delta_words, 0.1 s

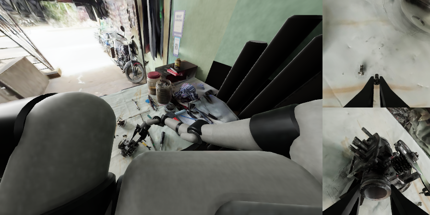R -168 560 251, -61 45 -65, -76 -55 34, 35. L -327 584 288, 47 88 2, 3 0 -100, 7. Base. Camera 617, 0 72 70, 100 -1 0

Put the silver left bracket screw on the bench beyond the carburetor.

R right 0 close 9 L down 6 close 7 B500500500
